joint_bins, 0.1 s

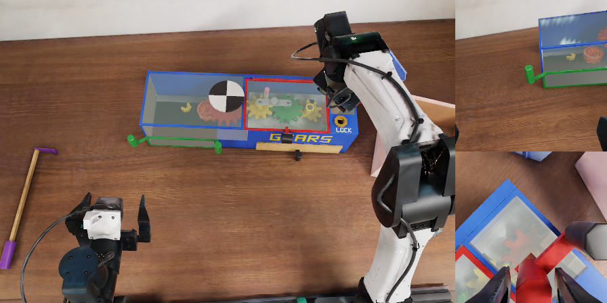R joints 8 119 104 -64 19 57, 447 -244 140, 22 -29 -93, -78 -63 1, 33. L joints 0 1 8 -23 1 8, 225 241 170, 96 -3 -29, -7 -99 -13, 99. Camera 28 23 885, 37 -1 -93, -5 -100 -1

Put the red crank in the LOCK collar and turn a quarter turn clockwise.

128 128 129 128 128 128 16 128 128 128 128 128 128 254
